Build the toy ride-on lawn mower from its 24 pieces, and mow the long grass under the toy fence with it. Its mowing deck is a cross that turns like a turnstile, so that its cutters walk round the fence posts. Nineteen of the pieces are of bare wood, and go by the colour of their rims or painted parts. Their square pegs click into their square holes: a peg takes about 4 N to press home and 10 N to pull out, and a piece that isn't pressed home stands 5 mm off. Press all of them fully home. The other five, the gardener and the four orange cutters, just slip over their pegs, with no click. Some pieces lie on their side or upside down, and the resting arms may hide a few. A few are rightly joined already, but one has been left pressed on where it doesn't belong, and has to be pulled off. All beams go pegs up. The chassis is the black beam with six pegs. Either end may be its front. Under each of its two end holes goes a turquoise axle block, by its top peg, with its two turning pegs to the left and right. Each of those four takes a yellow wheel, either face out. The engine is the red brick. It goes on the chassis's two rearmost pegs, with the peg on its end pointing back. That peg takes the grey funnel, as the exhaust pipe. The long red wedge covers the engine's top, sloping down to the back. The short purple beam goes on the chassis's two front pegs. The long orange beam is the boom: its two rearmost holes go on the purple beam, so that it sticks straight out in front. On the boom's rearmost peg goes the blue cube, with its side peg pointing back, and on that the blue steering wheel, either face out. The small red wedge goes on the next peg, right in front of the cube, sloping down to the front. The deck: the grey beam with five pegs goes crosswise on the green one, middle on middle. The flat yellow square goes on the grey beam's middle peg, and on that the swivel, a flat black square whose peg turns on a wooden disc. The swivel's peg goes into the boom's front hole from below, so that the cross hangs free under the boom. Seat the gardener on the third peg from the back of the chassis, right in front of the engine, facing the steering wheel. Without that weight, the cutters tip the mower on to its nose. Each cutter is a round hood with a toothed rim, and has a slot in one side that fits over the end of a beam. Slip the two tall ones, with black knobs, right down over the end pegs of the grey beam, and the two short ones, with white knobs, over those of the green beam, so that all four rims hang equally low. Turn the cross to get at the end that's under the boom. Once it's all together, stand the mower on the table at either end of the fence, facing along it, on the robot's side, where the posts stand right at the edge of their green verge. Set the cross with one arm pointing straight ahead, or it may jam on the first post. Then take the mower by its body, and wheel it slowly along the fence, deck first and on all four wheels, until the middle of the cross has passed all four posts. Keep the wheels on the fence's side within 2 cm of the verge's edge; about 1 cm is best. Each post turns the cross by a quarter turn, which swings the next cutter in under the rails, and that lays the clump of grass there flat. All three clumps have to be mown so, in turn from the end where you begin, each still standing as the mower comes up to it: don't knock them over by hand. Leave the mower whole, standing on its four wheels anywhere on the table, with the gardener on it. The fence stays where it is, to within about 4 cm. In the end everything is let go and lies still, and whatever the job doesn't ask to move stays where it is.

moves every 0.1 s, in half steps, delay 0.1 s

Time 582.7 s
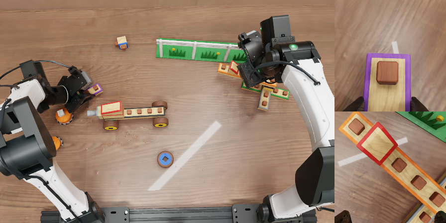C570 R560685348494593535590489543058 L436720346558572538555500416031

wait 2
L499516490497498497490
L496532482492498496490
L499532485492500496490
L501526496
L496508508504500501490
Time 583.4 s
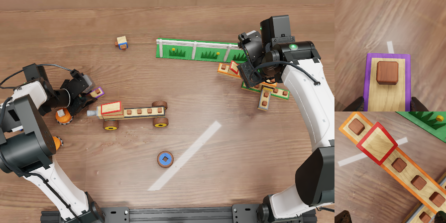C570 R560685348494593535590489543058 L437723344560571536555497416031

L491504510505500502490
L493504504503500503528
L494504502501500502528
L494504500501500502522
L495506498
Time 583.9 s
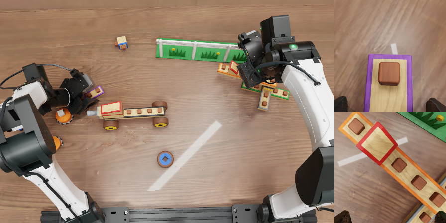C570 R560685348494593535590489543058 L437723346559571538555500416057

L495506498
L495506498
L495504498
L495506498
L481488500501498502500
L467472503504496505500
L460458499506498504500
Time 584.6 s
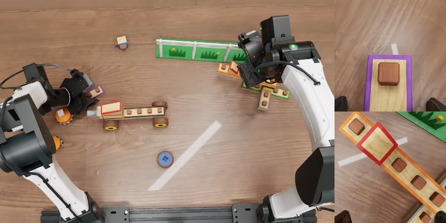C570 R560685348494593535590489543058 L437723345560571538554499416057

L451446498508498506500
L457428498503500514500
L467414496496502518500
L473398509492502532500
L474394522491500543500
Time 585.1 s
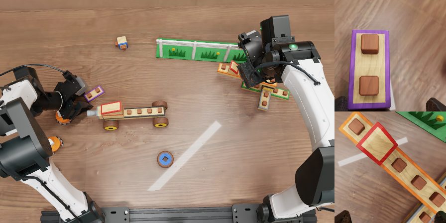C570 R560685348494593535590489543058 L433716338559576528554489417057

L480408528488500553500
L488424527485498554500
L491446524485496556500
L489458523487496555500
L486462520494494544500
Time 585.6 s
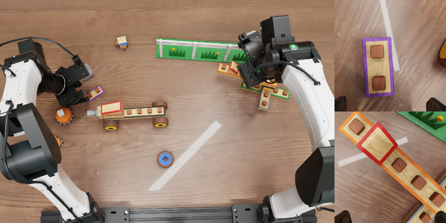C570 R560685348494593535590489543058 L434708341537592514552492415057

L481470519500492532500
L482478515501492523500
L487482517504492518500
L494486519505494515500
L495488516505496513500
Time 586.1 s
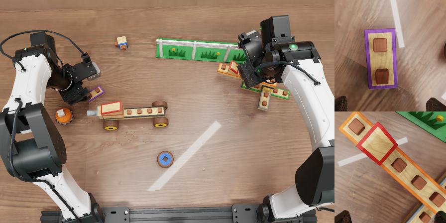C570 R560685348494593535590489543058 L434708342526596511553496415057

L494488515503496509500
L493488511503496508500
L493486511504496507500
L493486511504496507500
L495486510504496505500
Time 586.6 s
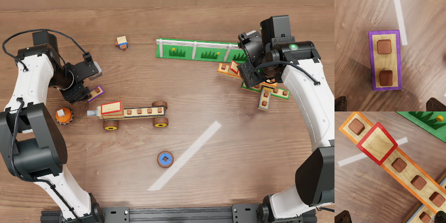C570 R560685348494593535590489543058 L434708342524596512553497415057

L496486508502496506500
L496486508504496505500
L497486510504498505500
L496486508
L497486510
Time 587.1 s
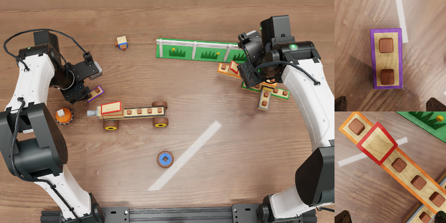C570 R560685348494593535590489543058 L433708343522597512555498416057

L498488507
L499488504
L501492502
L501492502
L501492502
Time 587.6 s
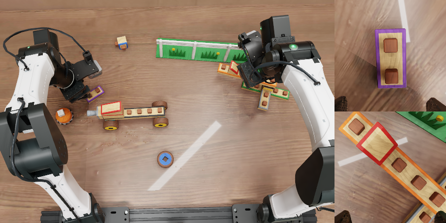C570 R560685348494593535590489543058 L433707343521597513555499416057

L501494502
hold
hold
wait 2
L512528498497496499500
L523554494493494498500
